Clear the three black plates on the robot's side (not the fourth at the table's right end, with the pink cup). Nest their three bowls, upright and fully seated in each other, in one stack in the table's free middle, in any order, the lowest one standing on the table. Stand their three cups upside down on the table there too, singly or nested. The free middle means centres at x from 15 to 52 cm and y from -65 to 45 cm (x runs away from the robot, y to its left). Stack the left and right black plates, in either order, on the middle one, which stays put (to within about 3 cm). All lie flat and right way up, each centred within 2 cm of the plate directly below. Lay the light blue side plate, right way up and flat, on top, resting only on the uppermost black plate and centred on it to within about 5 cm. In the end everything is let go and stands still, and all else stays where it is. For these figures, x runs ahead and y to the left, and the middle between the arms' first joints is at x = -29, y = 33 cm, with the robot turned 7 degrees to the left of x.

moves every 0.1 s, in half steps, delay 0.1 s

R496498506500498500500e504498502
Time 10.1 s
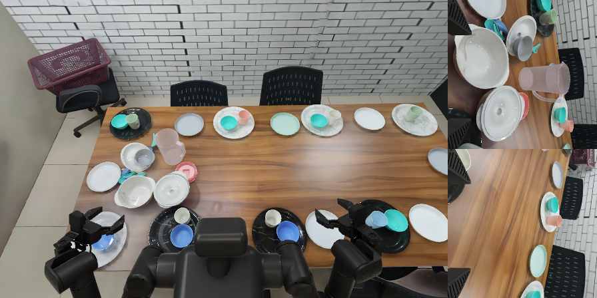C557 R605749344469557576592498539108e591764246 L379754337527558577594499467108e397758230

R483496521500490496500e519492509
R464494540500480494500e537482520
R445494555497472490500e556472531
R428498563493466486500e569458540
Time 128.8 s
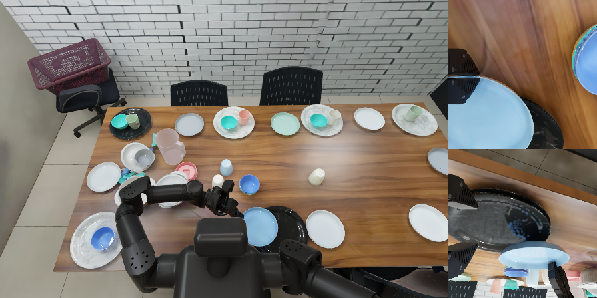C557 R582790293466556576478417551049e608669234 L525798338542589483583454468004e410731337

L613506483502500504497e612504527
L591506482e593500516
L569504482e571500508
L540504492e542500503
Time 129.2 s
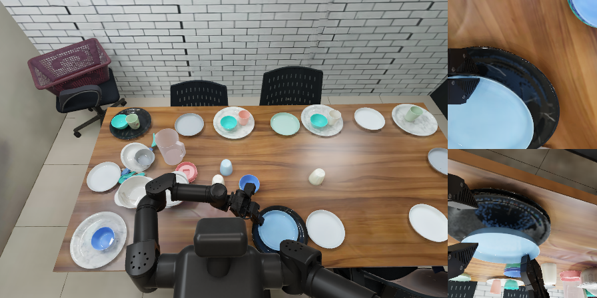C557 R582790293466556576478417551049e608669234 L546798334541590484583456467004e429731342

L514504497e518500501
L500504502
L498504502
L498504502
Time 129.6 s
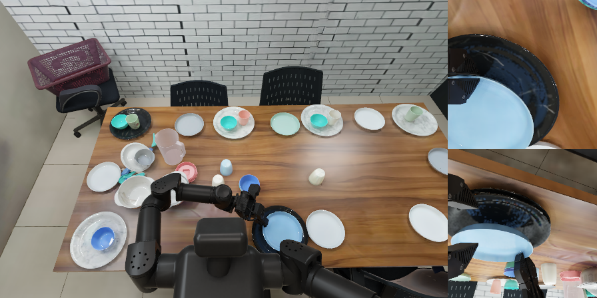C557 R582790293466556576478417551049e608669234 L547798333541590484584456468004e433731342

L498504502
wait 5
L500510500
L500518500
L502524496
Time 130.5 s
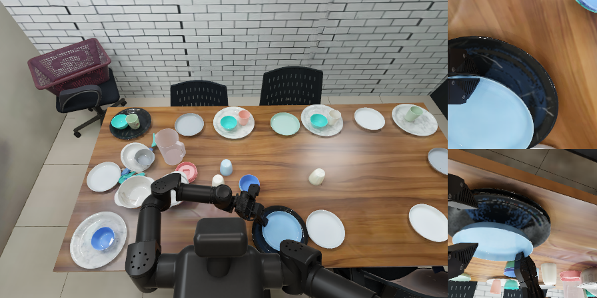C557 R582790293466556576478417551049e608669234 L547800334541590485584457468004e433732342

L502524494
L502524494
L502524496
L502520496e504522492
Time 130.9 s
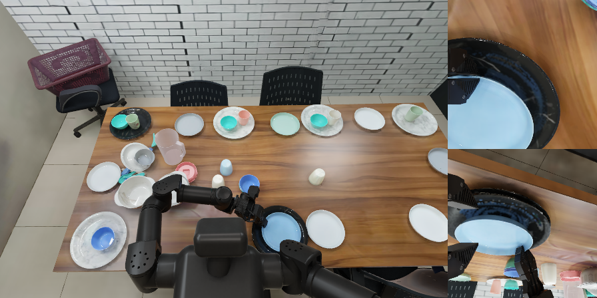C557 R582790293466556576478417551049e608669234 L547805334541590485584457468004e433734341

L500514496e502522492
L502510496
L500508500
L500506500500500500514
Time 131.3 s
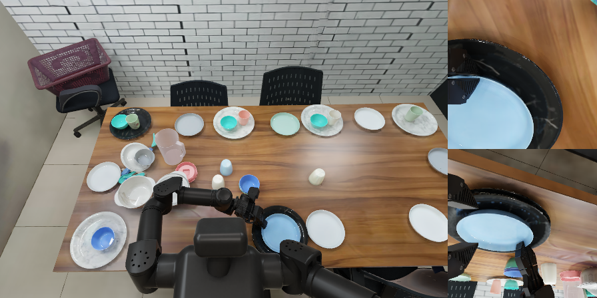C557 R582790293466556576478417551049e608669234 L547807333541590484584457468004e433736341

L500502498500500500513
L502502498500500500510
L502502496
L500502496
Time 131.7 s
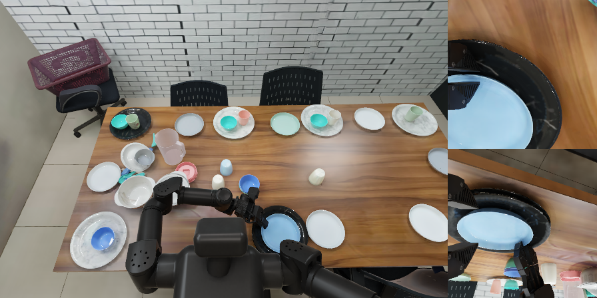C557 R582790293466556576478417551049e608669234 L547808333541590485584457468015e434736341

hold
hold
L494490502
L490478505
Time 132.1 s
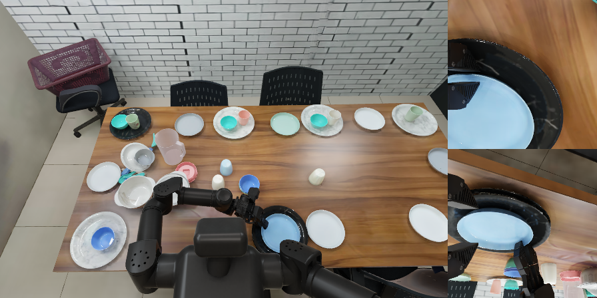C557 R582790293466556576478417551049e608669234 L547808333540590484584457468015e433736341

L494480504
L496478504
L490476505
L494480506e492504498
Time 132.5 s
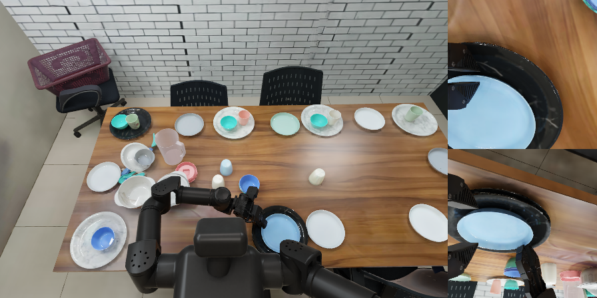C557 R582790293466556576478417551049e608669234 L545804334540590484584457468015e431736341

L500480504e498506498
L504478498
L502474500
L500474502
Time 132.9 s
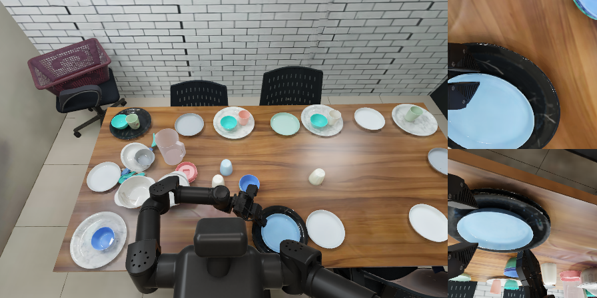C557 R582790293466556576478417551049e608669234 L545800334540590484584457468015e431735341

L502472504
L502472502
L502472502
L502472502
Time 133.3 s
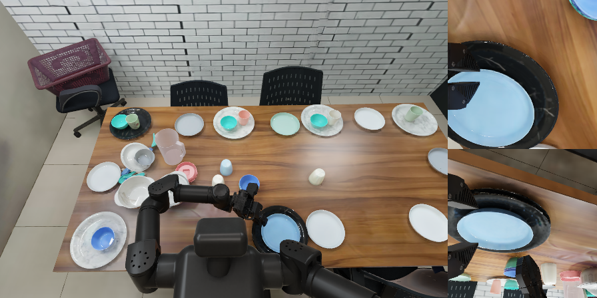C557 R582790293466556576478417551049e608669234 L545796334540590484584457468015e430733341

L500472504
L500472502
L502474502500500500535e500504498
L502474502500500500535e502506498
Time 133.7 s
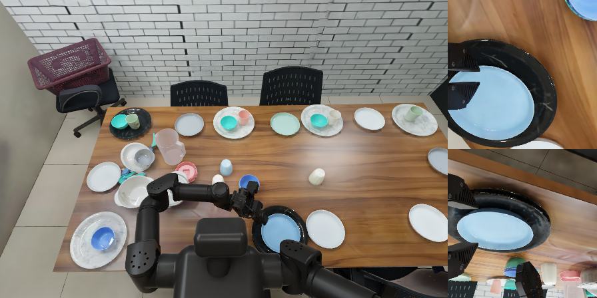C557 R582790293466556576478417551049e608669234 L544791334540591485585458467023e430732342

L504482498500500498526
L504492498500500498510
L502498500
hold
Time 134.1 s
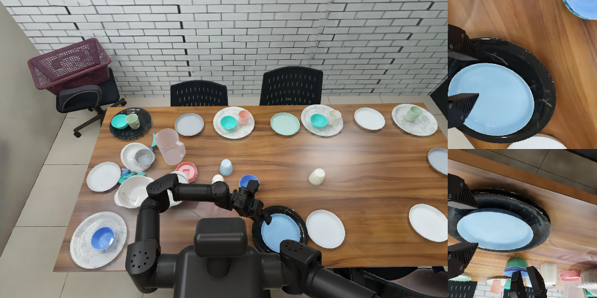C557 R582790293466556576478417551049e608669234 L545789334540590485584457467049e430733342

hold
hold
hold
hold
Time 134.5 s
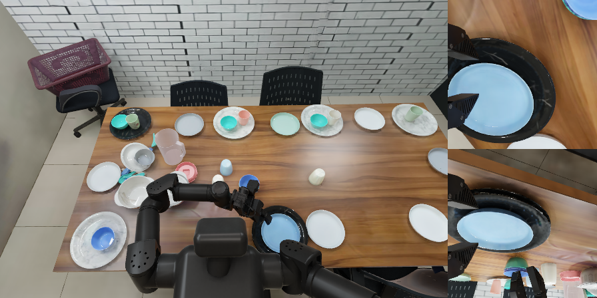C557 R582790293466556576478417551049e608669234 L545789334540590485584457468050e430733342

hold
hold
hold
hold
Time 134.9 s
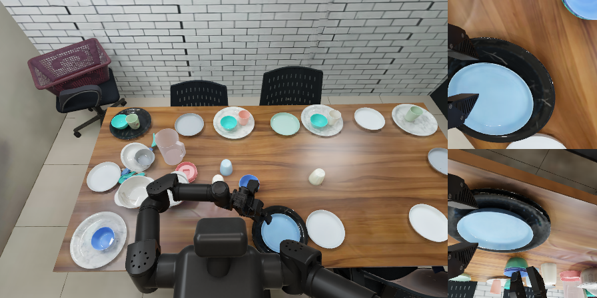C557 R582790293466556576478417551049e608669234 L545789334540590485584457468050e430733342

hold
hold
hold
hold
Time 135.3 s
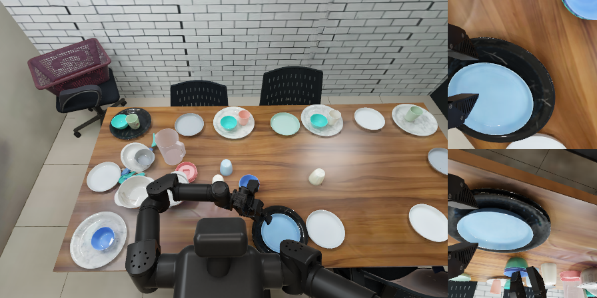C557 R582790293466556576478417551049e608669234 L545789334540590485584457468050e430733342

done
